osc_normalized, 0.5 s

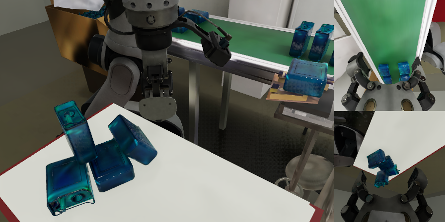R 286 -571 230, 1 1 -100, 35 -94 0, 121. L 304 366 202, 13 -7 -99, -49 -87 0, 121. Camera 437 -924 501, -29 74 -61, 94 33 -5

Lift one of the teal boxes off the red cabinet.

[-0.107, -0.006, 0.002, 0.009, -0.011, 0.002, -1.00, -0.021, -0.034, -0.028, 0.026, 0.056, -0.005, -1.00]
